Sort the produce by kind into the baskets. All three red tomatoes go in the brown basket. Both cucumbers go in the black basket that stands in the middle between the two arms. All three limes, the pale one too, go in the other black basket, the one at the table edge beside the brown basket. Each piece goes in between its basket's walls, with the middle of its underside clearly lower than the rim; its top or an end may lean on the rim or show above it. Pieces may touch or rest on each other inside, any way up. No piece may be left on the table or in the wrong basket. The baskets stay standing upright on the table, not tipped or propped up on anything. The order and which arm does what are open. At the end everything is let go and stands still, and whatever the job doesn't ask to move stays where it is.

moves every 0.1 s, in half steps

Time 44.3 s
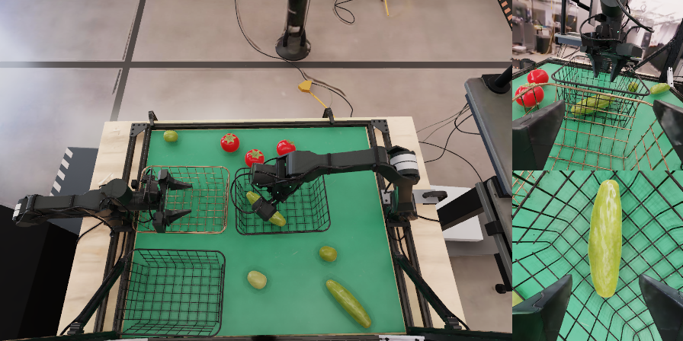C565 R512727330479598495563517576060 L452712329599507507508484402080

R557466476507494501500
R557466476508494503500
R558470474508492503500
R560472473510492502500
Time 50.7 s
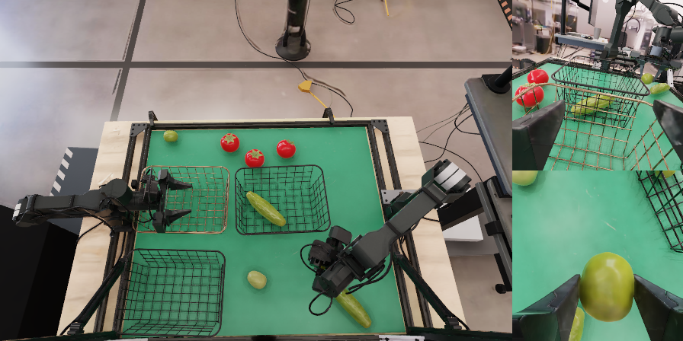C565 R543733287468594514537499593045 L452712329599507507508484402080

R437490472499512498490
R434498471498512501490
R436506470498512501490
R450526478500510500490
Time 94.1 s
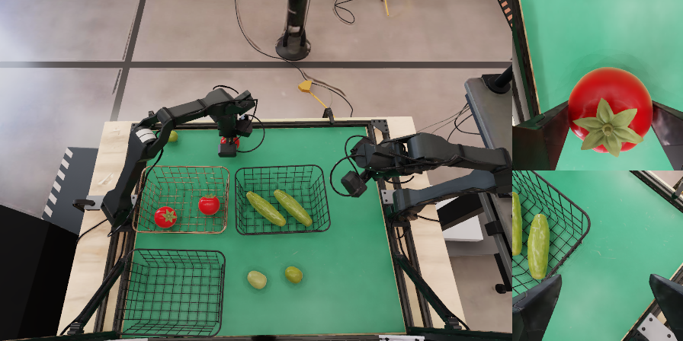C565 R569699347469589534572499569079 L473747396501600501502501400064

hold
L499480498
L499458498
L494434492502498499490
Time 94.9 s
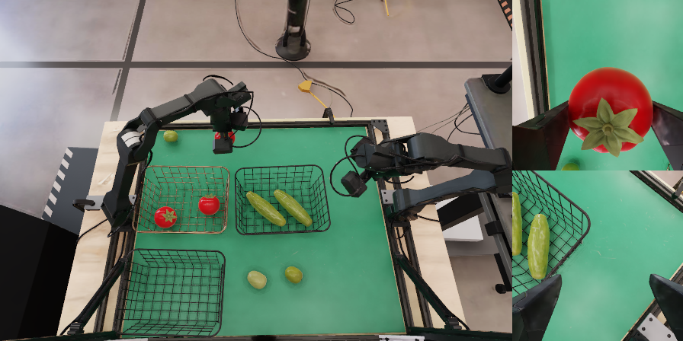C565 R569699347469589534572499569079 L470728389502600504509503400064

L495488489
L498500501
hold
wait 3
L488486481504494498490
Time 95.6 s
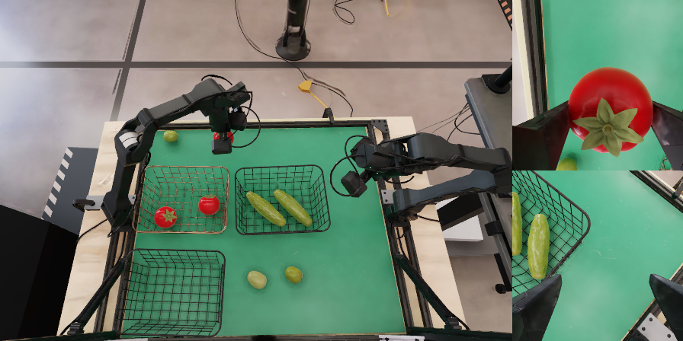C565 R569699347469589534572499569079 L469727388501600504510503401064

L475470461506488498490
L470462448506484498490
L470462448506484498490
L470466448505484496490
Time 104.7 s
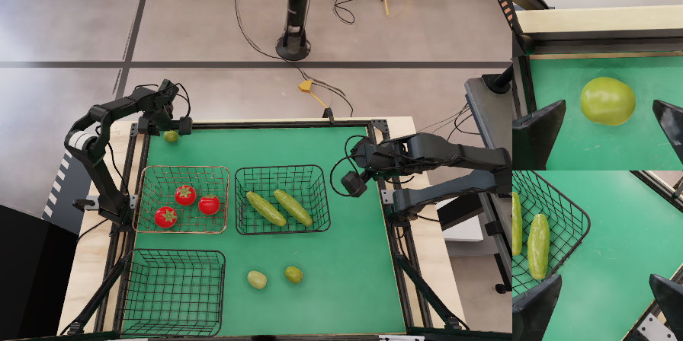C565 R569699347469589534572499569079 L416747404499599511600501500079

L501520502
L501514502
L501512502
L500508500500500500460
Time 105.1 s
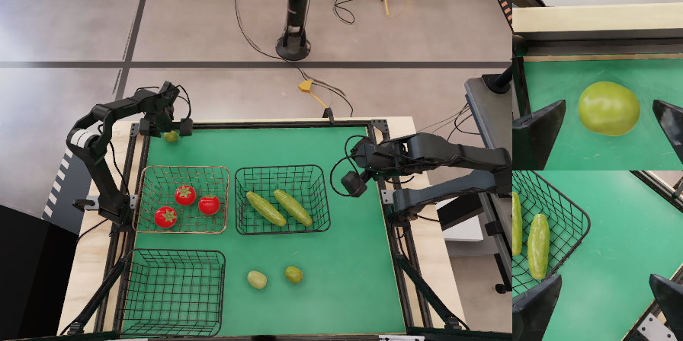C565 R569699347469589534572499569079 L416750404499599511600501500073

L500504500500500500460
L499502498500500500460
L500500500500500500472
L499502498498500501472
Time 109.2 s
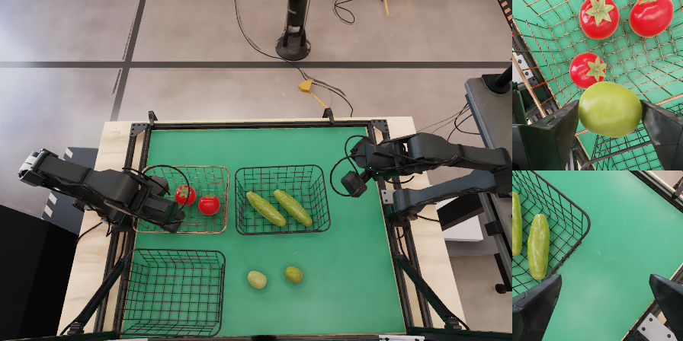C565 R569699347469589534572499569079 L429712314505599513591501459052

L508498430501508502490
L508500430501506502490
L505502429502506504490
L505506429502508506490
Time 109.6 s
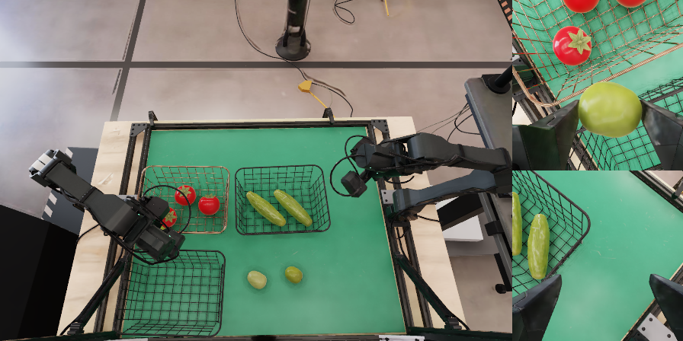C565 R569699347469589534572499569079 L430712300503599514589504455052

L505510429503508507490
L507516432504508509490
L507520434506508508490
L507532439506508510490
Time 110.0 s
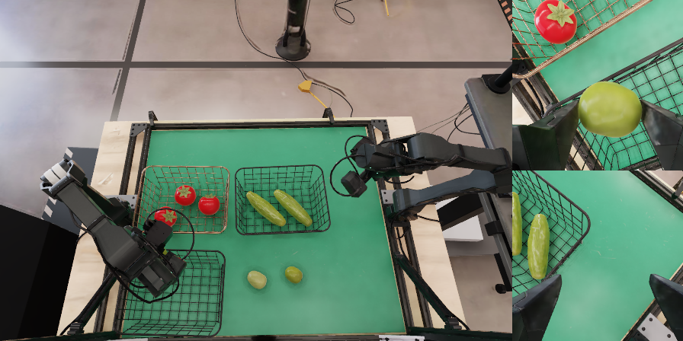C565 R569699347469589534572499569079 L431715288499599517586510450052

L509540442507508512490
L510548450510508513490
L510554457510508513490
L509562468510508513490
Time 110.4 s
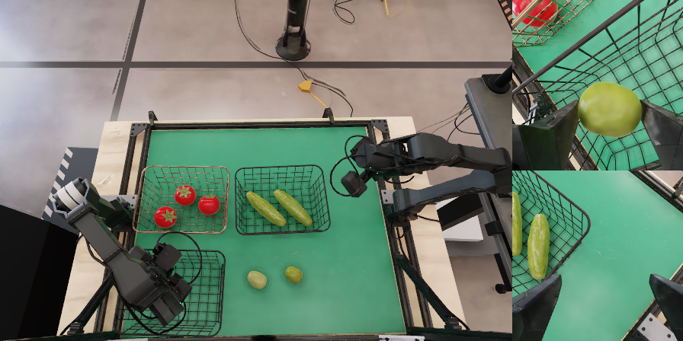C565 R569699347469589534572499569079 L433726277491597524581521446052

L509564475507506512490
L502564484506504510490
L499558492506504508490
L497544497504504505490
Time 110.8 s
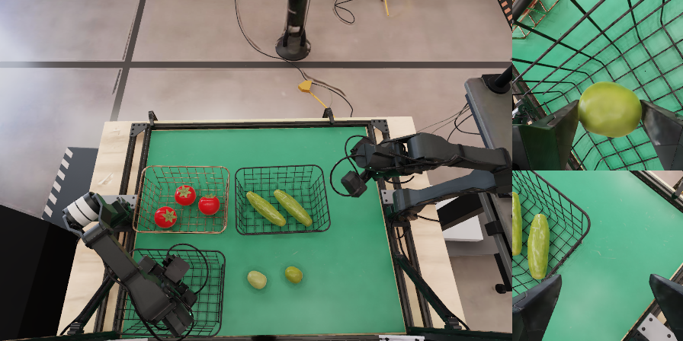C565 R569699347469589534572499569079 L433738275485595529578529445052

L496534500
L494530502
L493526503
L494520502
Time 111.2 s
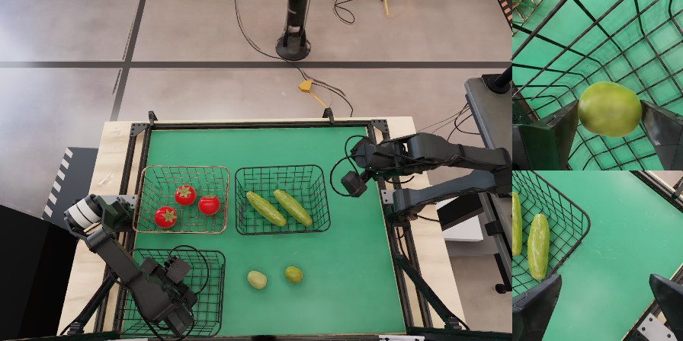C565 R569699347469589534572499569079 L432744275485594529577529444052

L494516502
L497512503
L497512503
L498510501
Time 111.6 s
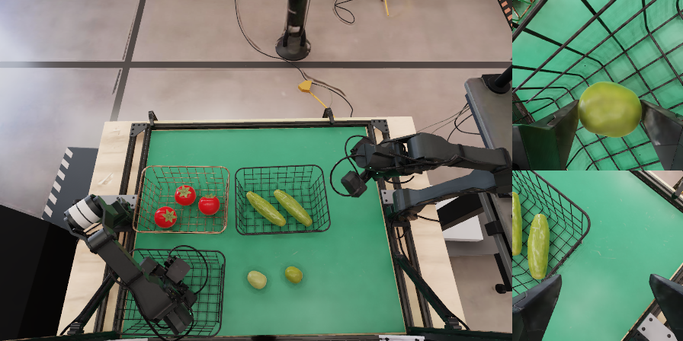C565 R569699347469589534572499569079 L432746276485594529577529444052

L498510501
L498506501
L496506502501500502516
L498506501501500502516
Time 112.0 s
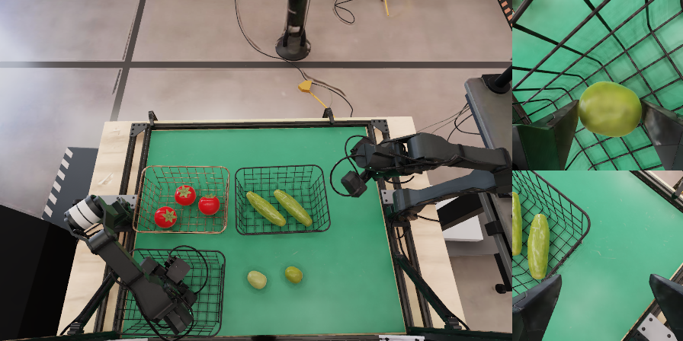C565 R569699347469589534572499569079 L431747276485594530577530444059

L498504501501500502514
hold
hold
hold
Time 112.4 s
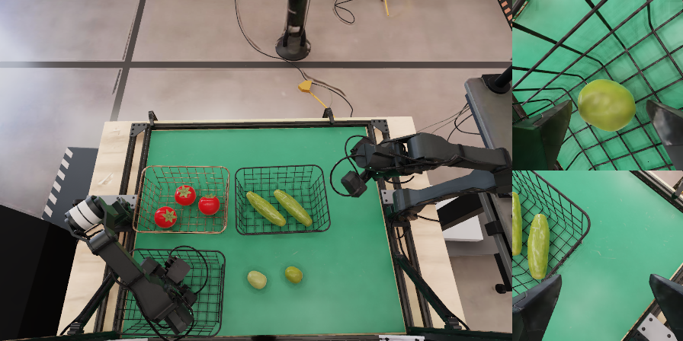C565 R569699347469589534572499569079 L431748276485594530577530444067

hold
L507472495
L515444489
L535420490500506494500
L552410494498512490500
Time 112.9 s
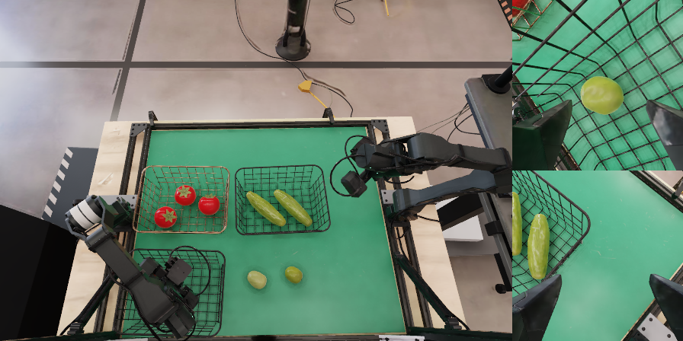C565 R569699347469589534572499569079 L436737274487595530577529442067

L562422503498518486500
L563440506499522483500
L562452509499522483500
L560454510499520483500
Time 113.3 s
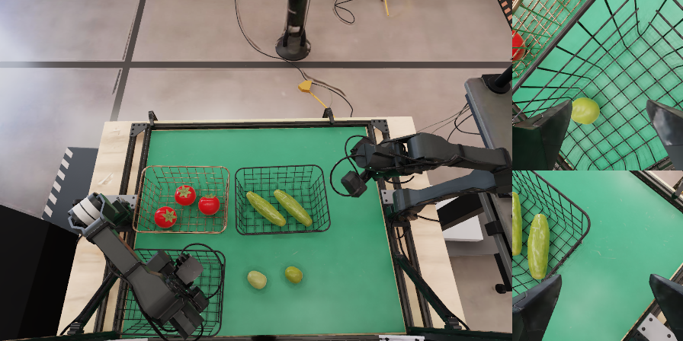C565 R569699347469589534572499569079 L447726274500596529571521433067

L560458510500520485500
L560462510500522485500
L562464509499522483500
L567468509499522483500
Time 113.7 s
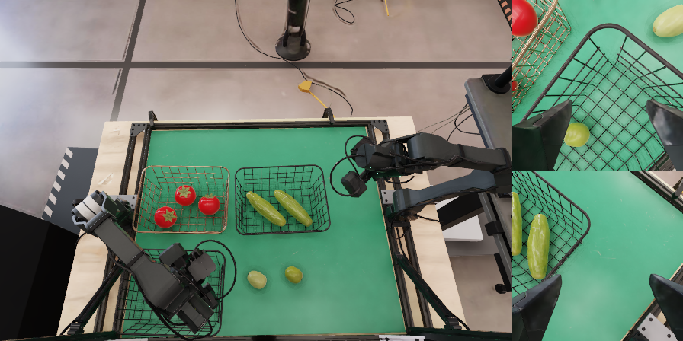C565 R569699347469589534572499569079 L461718276516595527561512421067

L571474510499522483506
L571480510502522484506
L572490507502522484506
L571498505503522486500
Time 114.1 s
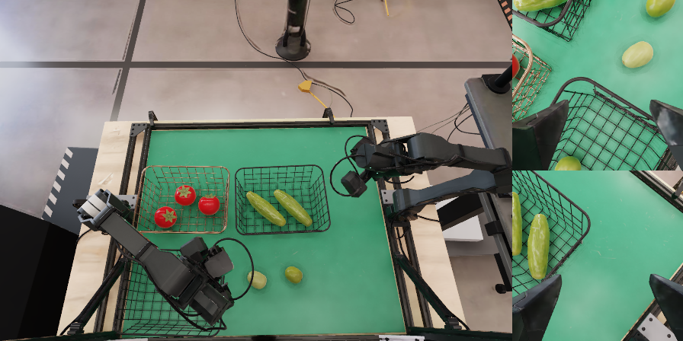C565 R569699347469589534572499569079 L476715278529593523548507413074

L573508504504520488500
L572514502504518488500
L571520503504518488500
L568524502504518488500
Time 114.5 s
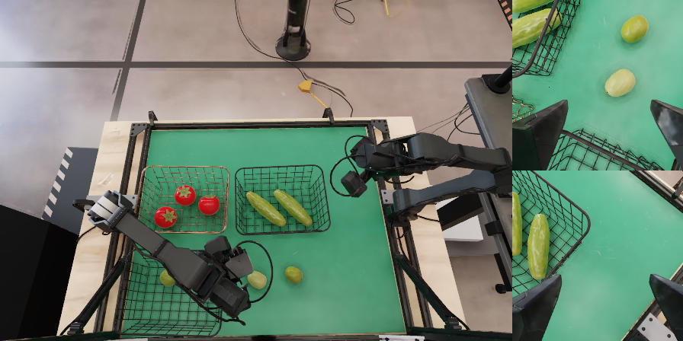C565 R569699347469589534572499569079 L488718278539590520538504408075

L567530500504518490500
L565532501504518490500
L565532501502518490500
L563534500502518490500
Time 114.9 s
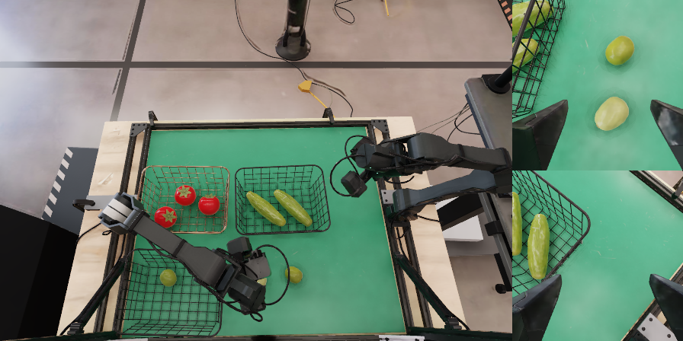C565 R569699347469589534572499569079 L503725278548586516525504403075

L538520502501510493500
L532518500502508495500
L536520498501510493500
L540520498501510493500
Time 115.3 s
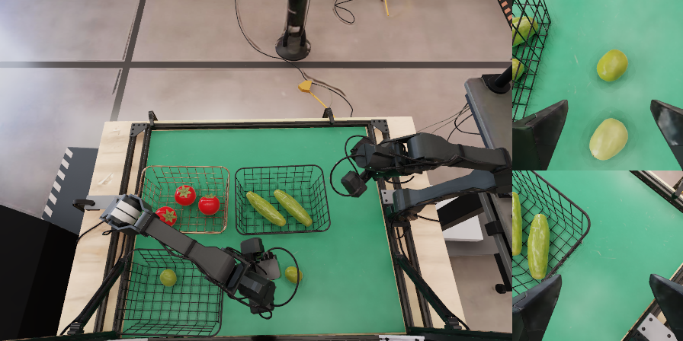C565 R569699347469589534572499569079 L511730278553584513518504402075

L524514501501506497500
L517510499501504497500
L519510499500506496500
L520512501500506496500
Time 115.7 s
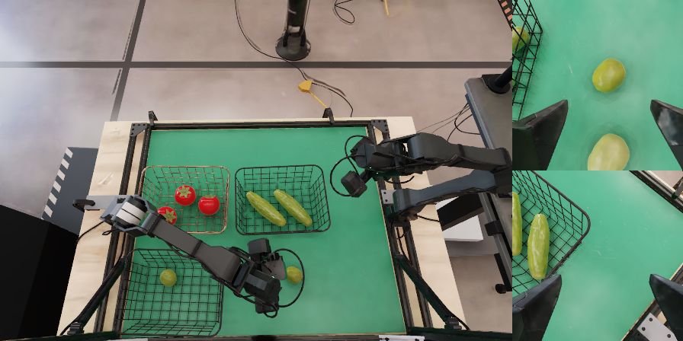C565 R569699347469589534572499569079 L515732278556582511514504401075

L515510500
L511508500
L511504500499502498500
L509504501
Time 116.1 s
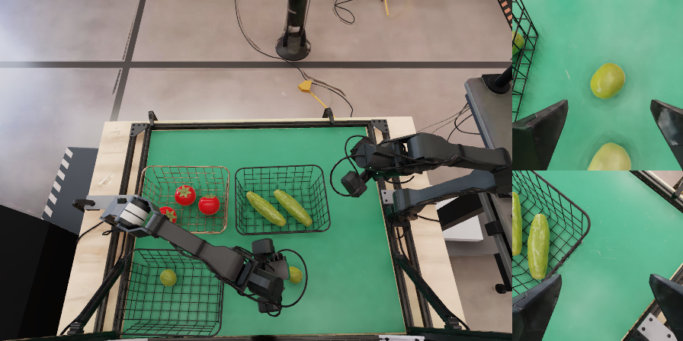C565 R569699347469589534572499569079 L518733278557582510512503401075

L509506501501504497500
L508506499
L506506500
L504502498
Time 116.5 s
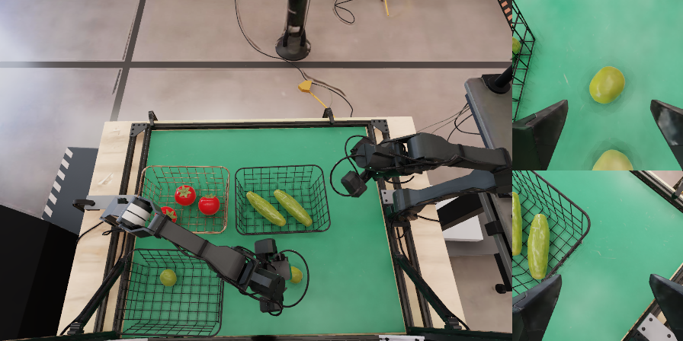C565 R569699347469589534572499569079 L519735278558581509510504401075

hold
hold
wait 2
L513520501
L529542501
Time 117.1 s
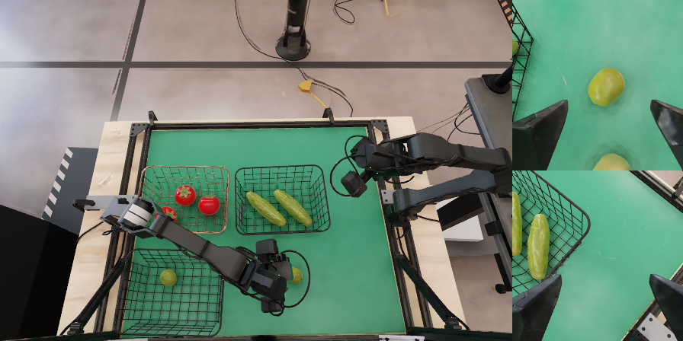C565 R569699347469589534572499569079 L521737278558581509511504401075

L534550503498502501500
L532544504
L525534503
L522526502
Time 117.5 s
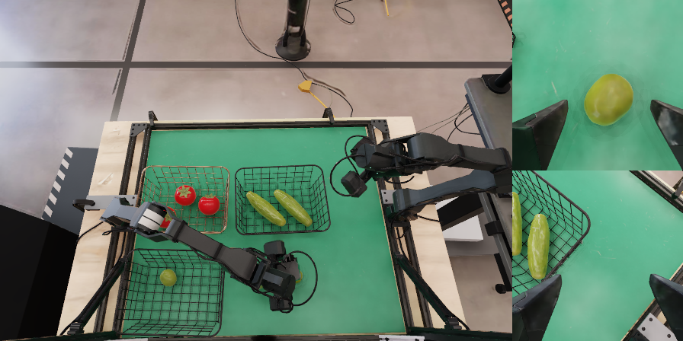C565 R569699347469589534572499569079 L526746279557581508510503401075

L516522502
L513518501
L510514502
L509510501
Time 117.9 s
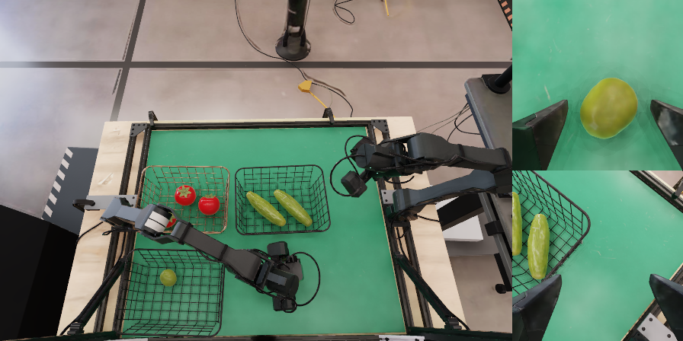C565 R569699347469589534572499569079 L529749279557581508510503401075

L504506500501500502460
L502502499500500500460
L499500498500500500460
L500500500500500500474
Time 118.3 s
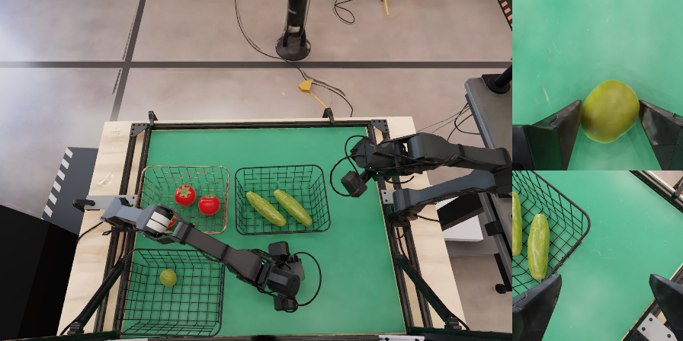C565 R569699347469589534572499569079 L529749279557582508510503401050

L500500500500500500474
L500500500502500499474
L500486500
L500466500
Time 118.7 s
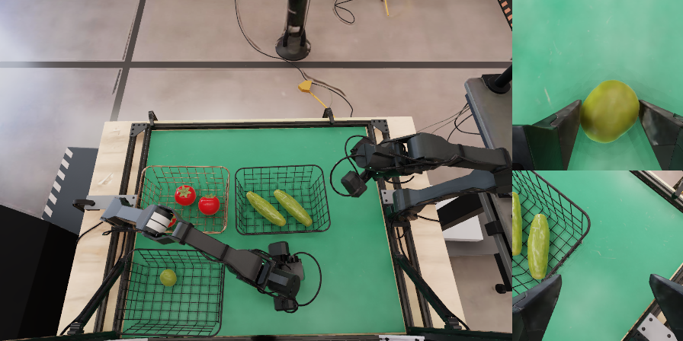C565 R569699347469589534572499569079 L529748279557582509510503401050

L494448496
L489440494498498501490
L478442489496494502490
L468446485496490502490
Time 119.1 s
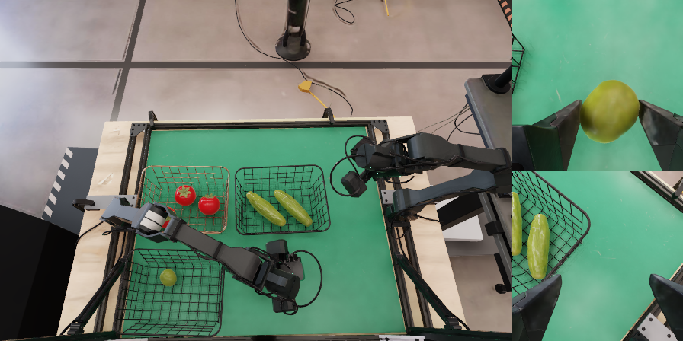C565 R569699347469589534572499569079 L526737278556582509512502401050

L476470490498494501490
L492488497
hold
hold
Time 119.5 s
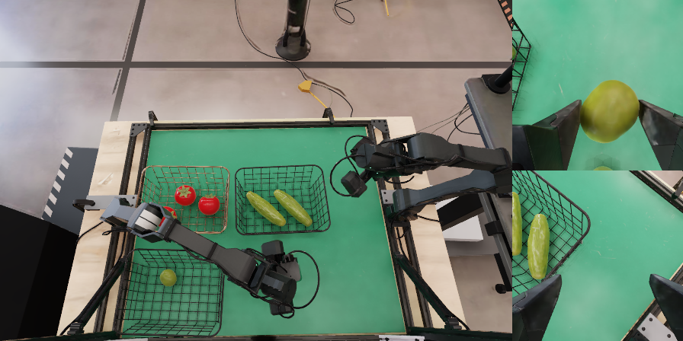C565 R569699347469589534572499569079 L525733277556582510515502401050

hold
hold
L475488493497492503490
L450474490494486507490
L436466486492484508490
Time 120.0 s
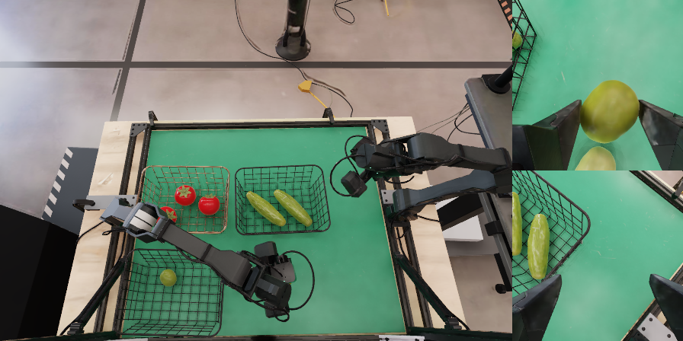C565 R569699347469589534572499569079 L518730275553584511520500402050

L434464488492484506490
L435468490493482503490
L435470490493482505490
L436470492493484503490
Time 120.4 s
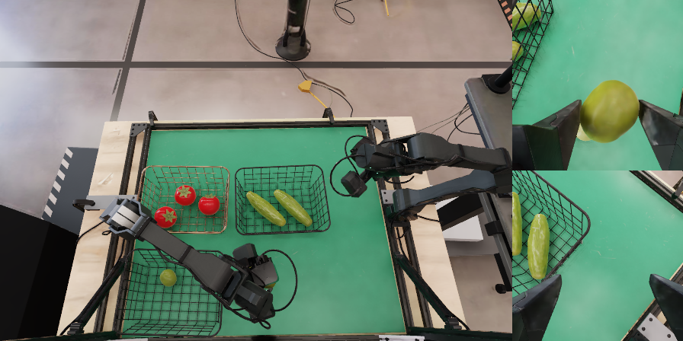C565 R569699347469589534572499569079 L505723273550586514532497405050

L434470493491486504490
L432472493491484504490
L432474493492484501490
L432476493492486501490
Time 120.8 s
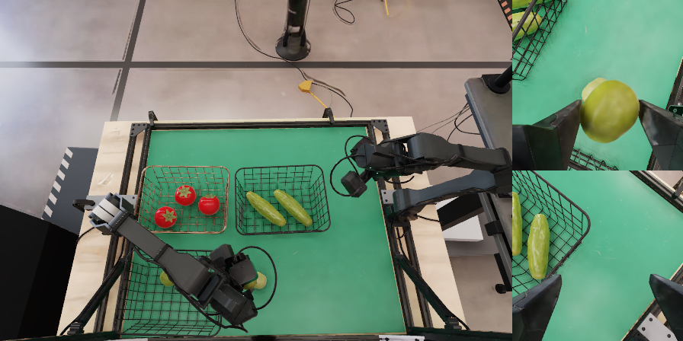C565 R569699347469589534572499569079 L492717272547587514542492410050

L431478496489486500490
L429484497487486501490
L428492498487486501490
L429506497487486501490
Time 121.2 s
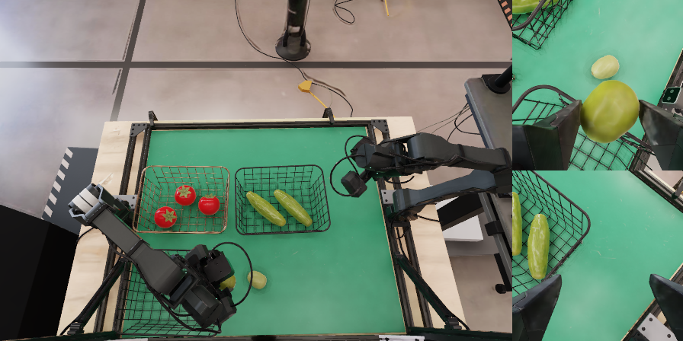C565 R569699347469589534572499569079 L480714271546588512549486414050

L429514497487484501490
L437530494487484501490
L443540493489484500490
L453554491489484500490
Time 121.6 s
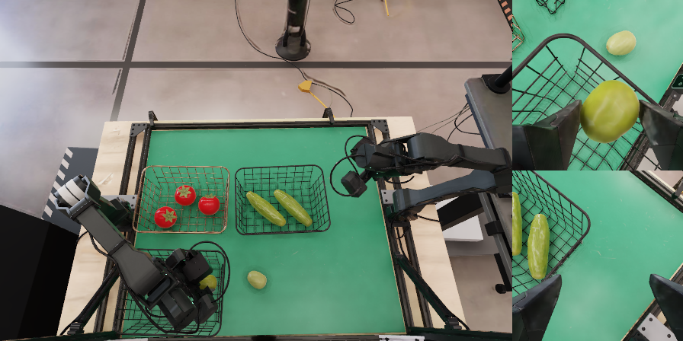C565 R569699347469589534572499569079 L466720270544589510560479423050

L459560491489484500490
L468564491491486499490
L473564492492488501490
L484564492494490500490
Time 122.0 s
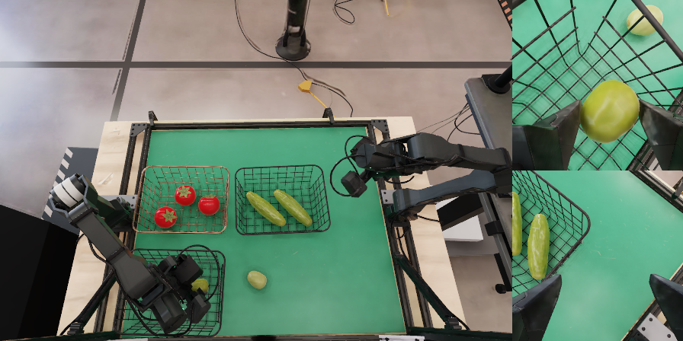C565 R569699347469589534572499569079 L459732268543590509567475430050

L492558492496492502490
L495546493
L500534494
L504530494
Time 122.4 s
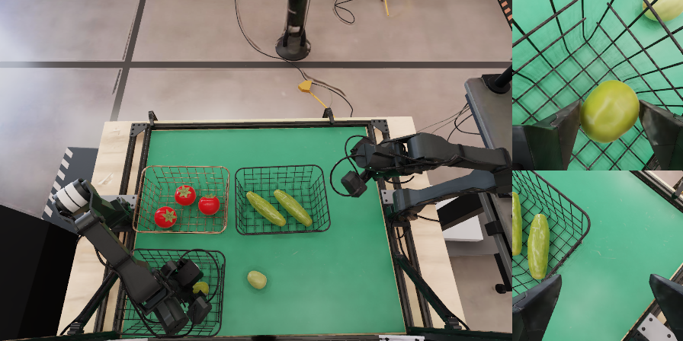C565 R569699347469589534572499569079 L458741267543590510569474432050

L505526496
L504522498499498498490
L502516499
L501514497
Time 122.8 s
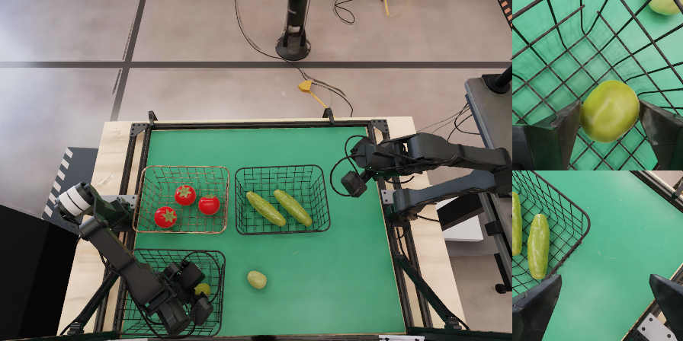C565 R569699347469589534572499569079 L459745267543590509569474433050

L504512498
L504510498
L502510499
L500508500
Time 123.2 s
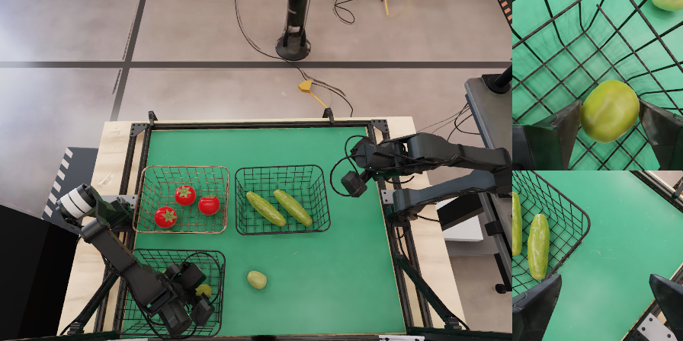C565 R569699347469589534572499569079 L459747266543590509569474433050

L502506499501500502516
L502504499500500500516
L500504500500500500514
hold
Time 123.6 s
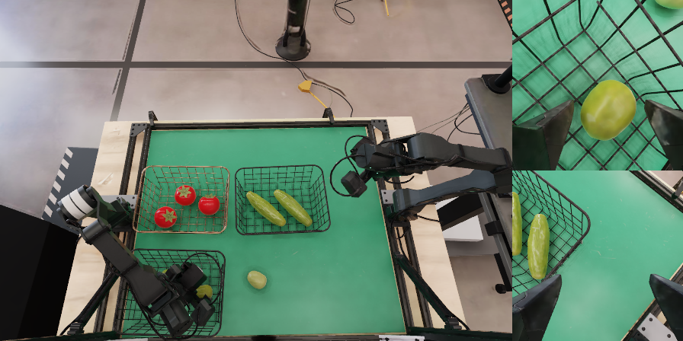C565 R569699347469589534572499569079 L460748266543590509569474433064

hold
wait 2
L494474507
L489446511
L495418513503508501500
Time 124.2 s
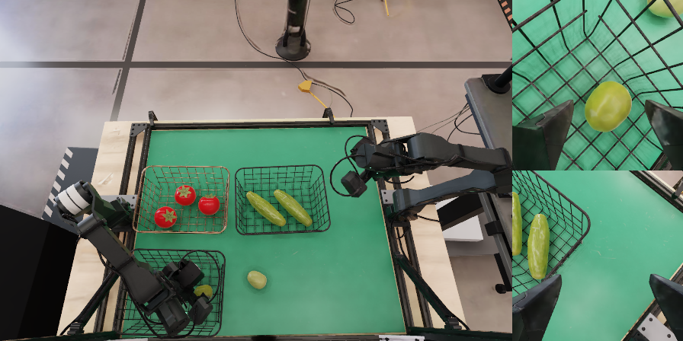C565 R569699347469589534572499569079 L458743267543590510570474433065

L498404516506514504500
L515410509508526508500
L525424509508532510500
L534440510510536509500
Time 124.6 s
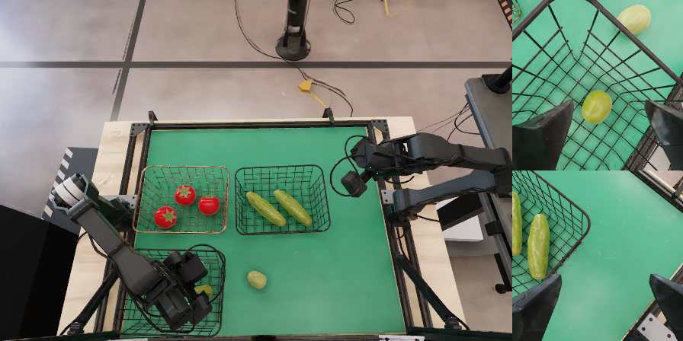C565 R569699347469589534572499569079 L462724269539592506557481420065

L535448511510536509500
L541460511510538509505
L546466511508538510505
L550476512508536510505
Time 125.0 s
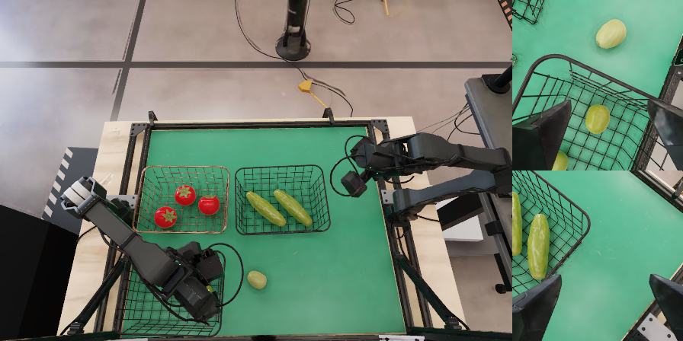C565 R569699347469589534572499569079 L471717271533594502536489407069

L552482511509536511500
L554494510511536511500
L553502508511536511500
L552516506509536511500
